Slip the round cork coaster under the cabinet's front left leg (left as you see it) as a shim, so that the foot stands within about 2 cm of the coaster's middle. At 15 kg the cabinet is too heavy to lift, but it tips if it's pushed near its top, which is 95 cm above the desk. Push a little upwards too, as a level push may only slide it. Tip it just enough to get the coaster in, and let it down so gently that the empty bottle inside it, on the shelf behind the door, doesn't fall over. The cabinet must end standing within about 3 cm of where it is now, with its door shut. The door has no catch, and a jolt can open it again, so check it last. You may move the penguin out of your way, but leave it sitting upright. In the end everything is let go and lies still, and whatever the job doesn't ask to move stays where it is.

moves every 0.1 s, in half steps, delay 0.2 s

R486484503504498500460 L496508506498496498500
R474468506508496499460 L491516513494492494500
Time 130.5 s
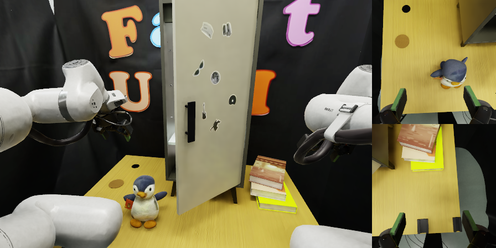C517 R612580403507589545598501482090e572535259 L428575435508586550598501482091e419536284

R458450507512494501460 L486526521491488493500
R454448506512494501460 L484528525489486491500
R458456505510494501460 L488522521491490493500
R458456505510494501460 L488524521491490493500
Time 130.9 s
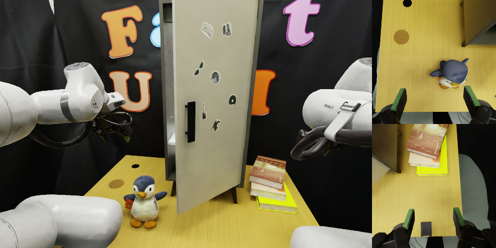C517 R607573404506586551599502485060e573538256 L426579437509588546599496489091e420532288

R456452507510494501460 L486526523491486491500
R450442508512492501465 L484534525489484491500
R470466504508496501476 L489518519494492494500
R472468504508496501486 L491516517494492494500
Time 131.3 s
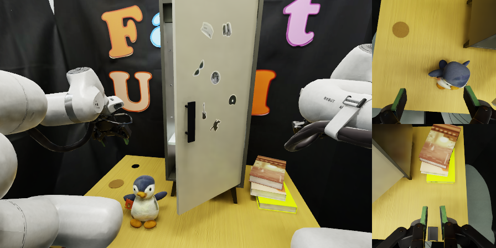C517 R598563406503581558599503490019e575541253 L423585441510591541599489499091e421526295

R462458507510494501500 L487522517491488491500
R446442508514492501500 L482536525487484489500
R468466505508496501500 L490520521492490495500
R472470506508496501500 L491516519494492494500
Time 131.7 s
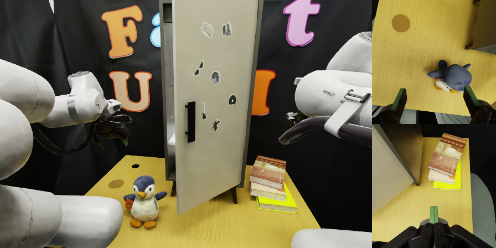C517 R591554407500577564600504494000e577542252 L421590445512593536598484509091e421521302

R465456509510494501500 L487522517491488491500
R449440510512492501500 L482536525487484489500
R470466504506496502500 L490520521494490494500
R472470506508496501500 L493516519494492494500
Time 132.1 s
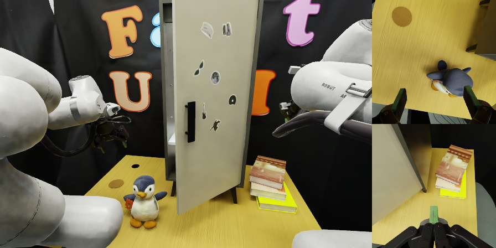C517 R583545409497572570600505499000e579543252 L418595449514594531596479518091e421516310

R463458509512494501500 L489522515491488493500
R449440510514492501500 L482536525487486491500
R470466504506496500500 L490520521494492494500
R473468508506496500500 L491516519493490492500
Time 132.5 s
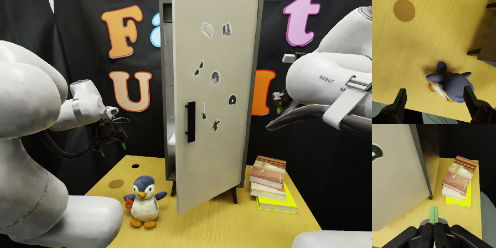C517 R576536410494566575600505503000e581542252 L416600453517595526593476528091e421513319

R463458511510496501500 L489522517491486491500
R449440510514492503500 L482534525487486489500
R470468506506496502500 L490522521494492494500
R471468508508496501500 L491516519494492494500
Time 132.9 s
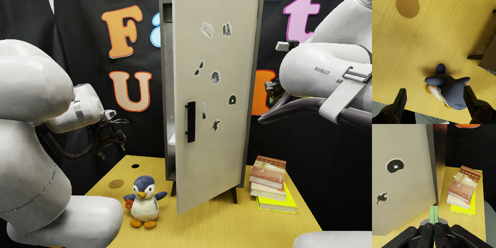C517 R569527411492561579600505507000e582541253 L413605456520596522588473538091e421510328

R463456509510494499500 L491522517491488491500
R449440510514492501500 L484534525487484489500
R470466506506496502500 L492522521494492494500
R471466508508496501500 L493516519494492494500
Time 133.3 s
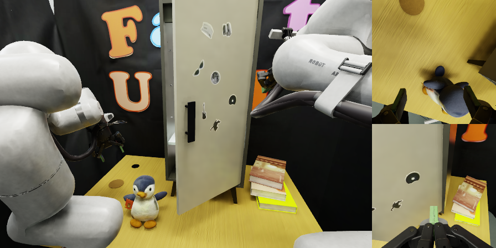C517 R560517413488554583599504512000e582539254 L410611461524596517582471549091e420509338

R460456507510494501500 L489520519491486491500
R449440510514492501500 L482534525487486489500
R471468508506496500500 L492522521493492492500
R473468508508496501500 L493516517493492492500
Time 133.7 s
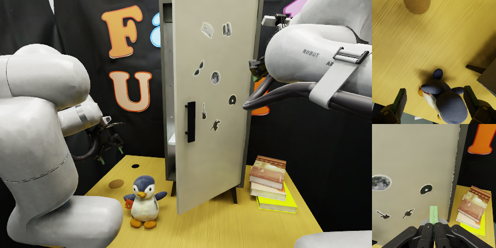C517 R554509414485549586599503516000e583537256 L408615464527595514577470556091e420509347

R463456509510494501500 L489520517491488491500
R449440510514492501500 L482534525487486491500
R469466509506496502500 L490524523494492494500
R473466508508496501500 L491518517493490492500
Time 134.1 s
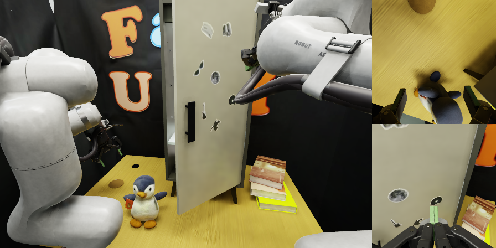C517 R547500415481542589598502520000e583534258 L406620468532594511570469564091e419509356

R465456509510494499500 L489520517491486491500
R449440512514492501500 L482534525487486489500
R469466510506494502500 L492522523494492494500
R475468516504496502500 L489518519493490492500
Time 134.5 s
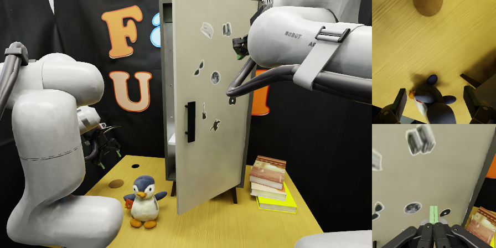C517 R539492417478536591597501524000e583531261 L403625472536593508563470572091e419511365

R470456520504496500500 L485522519489484491500
R462446525506496500500 L482534525487486489500
R469452535 L485538533487486489500
R473452536 L484532531489482487500
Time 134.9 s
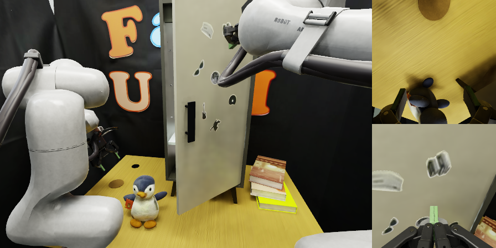C517 R533483420474532591596500527000e582527267 L400630476541591505554472579091e418515375

R477458534 L482528524489486491500
R481462536500504500500 L482534529487484489500
R481462536504506502500 L483538537485480485500
R475458544508508501500 L473550542485478483500
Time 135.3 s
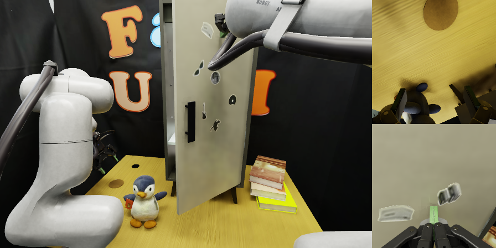C517 R528474427474531592596500527000e578521275 L397637481547588503542475587091e416521387

R500500500500500500500 L500500500500500500500
R500500500500500500500 L500500500500500500500
R516526471 L504494496498494498500
R510518477 L482526503496496496500
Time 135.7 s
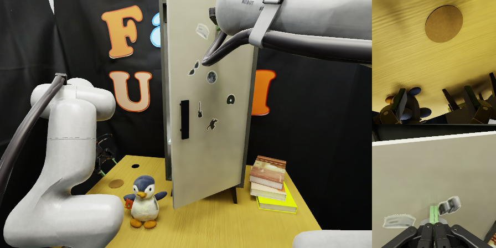C517 R525470430477528593597499524000e575519279 L395642486552585502533478592091e413528397

R500504498 L498512506
R500500506 L508486503
L500496496
L498506496
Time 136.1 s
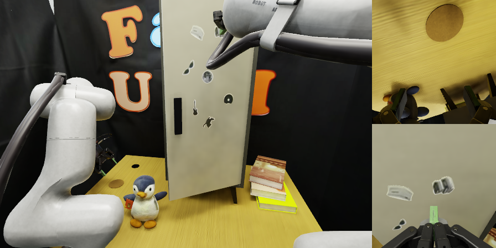C517 R527473427475529592597500526000e578521275 L394644486553585502531479593091e413528396

hold
hold
hold
hold
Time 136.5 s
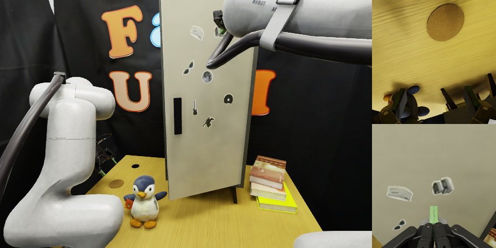C517 R527472427475529593597500526000e577520276 L394644486553585502531479593091e413528396

hold
R485488509502502500500 L498504504498498498500
R471474518504504502500 L497510508498496496500
R458460527506506502500 L493516513496494494500
R456456532506506502500 L491518515494492494500
R466464525504504502500 L489518519493492492500
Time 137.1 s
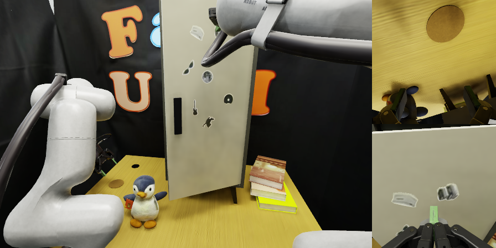C517 R523469429476527593597500525000e575519278 L393645487554584501528480594091e413529398

R477476520 L490522521493490492500
R489488513 L486528523491488491500
R491492511 L486530525489486489500
R495494512 L484530529489486489500
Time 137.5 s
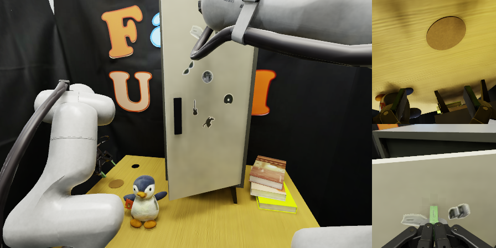C517 R517463434478525594597500523000e570516285 L391650490557582501521485597091e410535403

R495494514 L482532527491486489500
R495492512 L486530529491486489500
R495494514 L486530527489486489500
R497492516502504500500 L486528527489488491500
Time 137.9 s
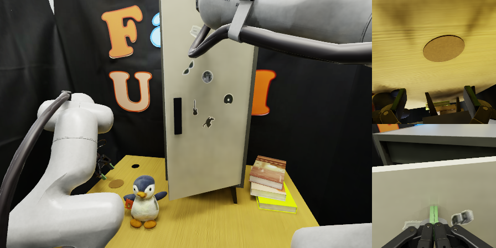C517 R516462436478525594597500523000e569515288 L388657495563578501509491599091e405544409

R500492520504506500500 L488524525491488491500
R500490526506506502500 L491522519493490491500
R500490528506506502500 L493520515493492492500
R502490530504506502500 L497522510496494496500
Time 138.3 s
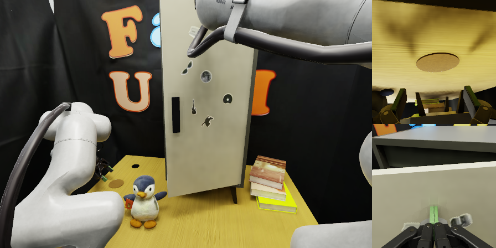C517 R515461440480523595598500520000e568514291 L385663500568573501500498600091e400554414

R502490528504508500500 L501524510
R502490526504506500500 L506526506
R504492528506506502500 L506528506
R506492530504506502500 L508526503
